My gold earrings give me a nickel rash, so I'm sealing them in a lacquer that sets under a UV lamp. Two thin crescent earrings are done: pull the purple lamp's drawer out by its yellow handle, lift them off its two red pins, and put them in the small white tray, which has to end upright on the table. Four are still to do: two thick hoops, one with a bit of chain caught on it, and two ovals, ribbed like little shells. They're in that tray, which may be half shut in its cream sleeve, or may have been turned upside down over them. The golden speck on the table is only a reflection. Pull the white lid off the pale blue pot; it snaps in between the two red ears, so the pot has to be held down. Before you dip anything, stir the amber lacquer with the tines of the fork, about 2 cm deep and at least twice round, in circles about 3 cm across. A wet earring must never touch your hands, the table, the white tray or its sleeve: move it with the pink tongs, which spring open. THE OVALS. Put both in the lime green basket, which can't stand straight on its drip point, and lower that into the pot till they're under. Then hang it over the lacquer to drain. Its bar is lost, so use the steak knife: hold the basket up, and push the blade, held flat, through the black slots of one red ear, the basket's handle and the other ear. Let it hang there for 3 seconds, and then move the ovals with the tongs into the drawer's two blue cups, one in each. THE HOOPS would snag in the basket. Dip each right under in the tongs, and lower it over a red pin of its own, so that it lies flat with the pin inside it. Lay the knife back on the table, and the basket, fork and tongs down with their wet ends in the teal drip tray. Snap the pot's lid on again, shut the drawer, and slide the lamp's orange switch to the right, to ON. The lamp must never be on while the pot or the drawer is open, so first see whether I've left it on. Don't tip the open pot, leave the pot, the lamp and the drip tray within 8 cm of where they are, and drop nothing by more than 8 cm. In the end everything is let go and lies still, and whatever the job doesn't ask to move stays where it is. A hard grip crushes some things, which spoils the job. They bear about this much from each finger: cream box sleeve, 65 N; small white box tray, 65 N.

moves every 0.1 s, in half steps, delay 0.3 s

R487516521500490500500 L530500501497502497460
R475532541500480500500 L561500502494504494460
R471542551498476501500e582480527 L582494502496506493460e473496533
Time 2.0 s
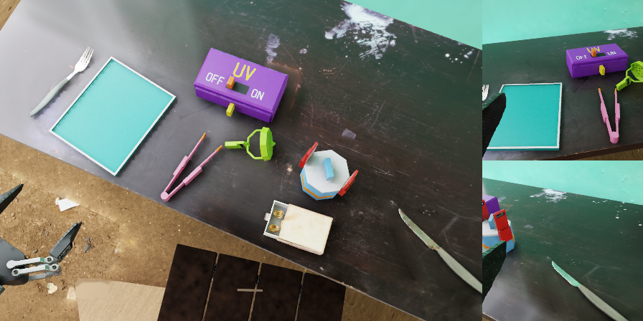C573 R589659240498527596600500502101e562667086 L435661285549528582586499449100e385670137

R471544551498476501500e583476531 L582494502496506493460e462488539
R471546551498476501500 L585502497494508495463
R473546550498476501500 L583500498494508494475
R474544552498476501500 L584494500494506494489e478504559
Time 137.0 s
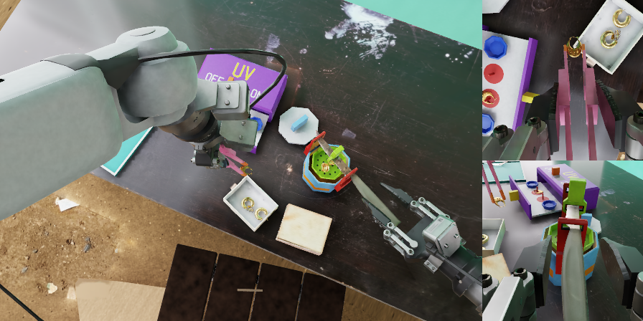C573 R555683292439532573575494566040e619626155 L495684306519598501489503401026e420568250

L510504486498512507490
L510504491499510504490
L508504491499508504490
L507504489500510506490e529492498
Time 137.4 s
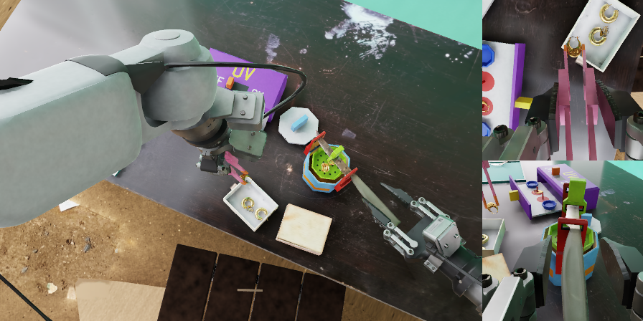C573 R555683292439532573575494566040e619626155 L496685304514599499482501402026e426567250

L508504491499508504490e527494498
L504500499
L501496504
L503496503
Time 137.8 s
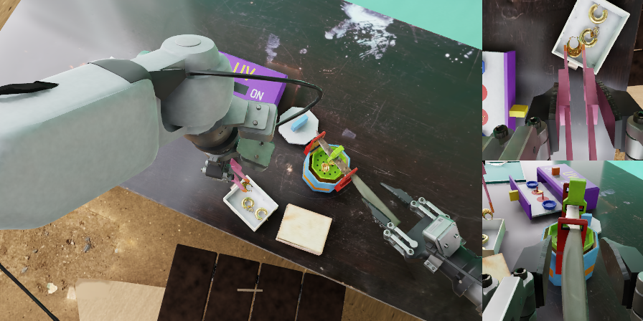C573 R555683292439532573575494566040e619626155 L497686301510599497475500403026e430566250

L502498501
L502498501
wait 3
L502512501506500500490
L502524499511500501490
L500520492
L498518492
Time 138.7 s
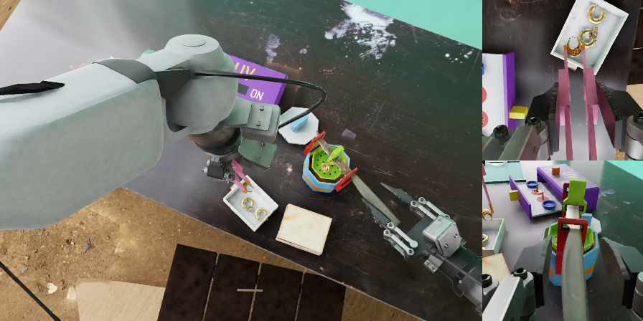C573 R555683292439532573575494566040e619626155 L498686302510599498475501403026e431566250

L498518501
L498520499
L500512500
L500510500
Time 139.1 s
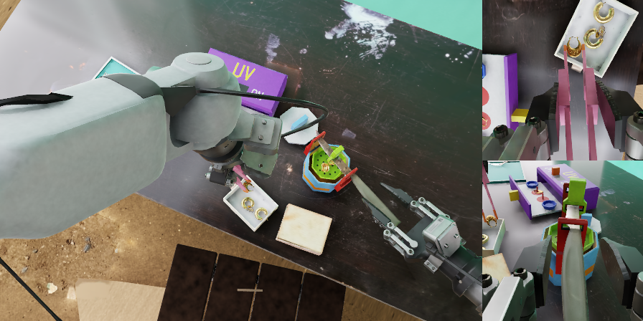C573 R555683292439532573575494566040e619626155 L498690301509600502474504403026e431566250

L498514501
L498516501
L498516501
L498508501500498500514
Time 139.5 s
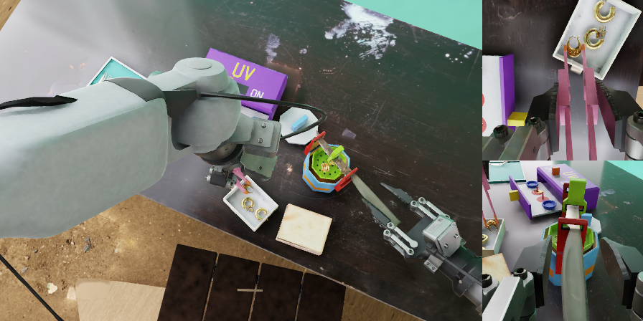C573 R555683292439532573575494566040e619626155 L498692301509600501474504403026e432568251

L498504501500498500506
hold
hold
hold
